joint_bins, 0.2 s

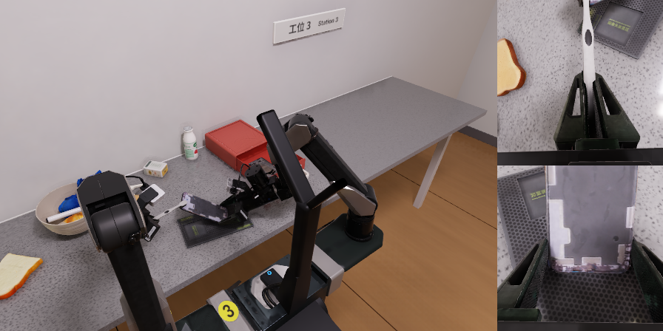R joints 46 128 -23 -80 6 -8, 280 -10 26, 50 71 -50, 82 -57 1, 73. L joints -6 86 -33 -4 -34 62, 278 209 129, 41 -61 -68, -91 -31 -28, 10. Camera -393 373 800, 65 -47 -60, -59 -81 0

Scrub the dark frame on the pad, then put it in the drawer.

129 128 128 127 126 129 88 115 149 108 121 134 116 0
